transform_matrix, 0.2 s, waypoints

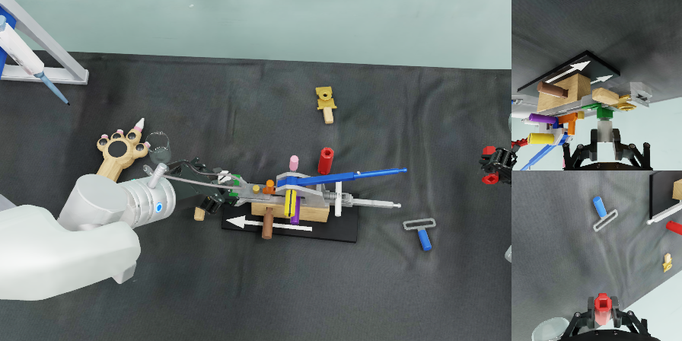R 576 -268 125, 32 33 -89, 25 88 42, 20. L 538 130 115, 54 -48 -69, 67 74 1, 18. Camera 141 45 955, 45 4 -89, 8 -100 0
right matrix: -0.915 0.245 0.321 0.576 0.351 0.876 0.331 -0.268 -0.200 0.415 -0.887 0.125; gripper: 0.020
left matrix: -0.503 0.674 0.540 0.538 0.469 0.738 -0.484 0.130 -0.726 0.010 -0.688 0.115; gripper: 0.018

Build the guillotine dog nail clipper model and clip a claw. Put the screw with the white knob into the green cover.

right matrix: -0.915 0.244 0.322 0.576 0.350 0.876 0.332 -0.268 -0.201 0.417 -0.887 0.125; gripper: 0.006
left matrix: -0.420 0.784 0.457 0.541 0.547 0.621 -0.562 0.132 -0.724 0.014 -0.690 0.114; gripper: 0.015
